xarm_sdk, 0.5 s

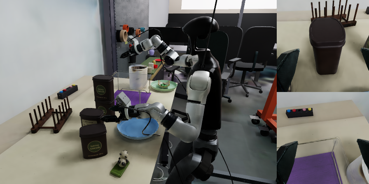R 467 -227 265, 88 -10 -46, -11 -99 1, 85. L 358 228 111, 97 4 -24, 4 -100 0, 85. Camera -10 859 506, 31 -87 -38, -94 -34 0
right.set_servo_cartesian([466.9, -227.1, 265.3, 179.1, -62.9, -5.3])
right.set_gripper_position(845)
left.set_servo_cartesian([357.9, 228.1, 110.9, 179.7, -76.3, 2.6])
left.set_gripper_position(843)

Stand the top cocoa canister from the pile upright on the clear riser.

right.set_servo_cartesian([469.0, -156.6, 283.0, 181.2, -66.5, -4.5])
right.set_gripper_position(847)
left.set_servo_cartesian([356.7, 224.0, 83.5, 179.3, -75.0, 7.4])
